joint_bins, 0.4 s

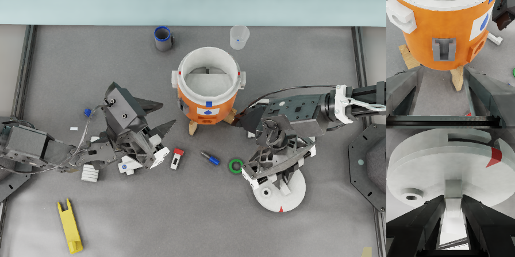R joints -6 12 37 25 65 35, -42 -202 49, -45 -23 -86, 51 -86 -3, 13. L joints -9 -4 40 85 41 -112, 70 50 166, 56 -67 -50, -77 -64 -1, 37. Camera -145 -12 810, 28 1 -96, 2 -100 0

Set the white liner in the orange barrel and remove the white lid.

128 129 128 128 128 128 0 128 128 128 128 128 128 146
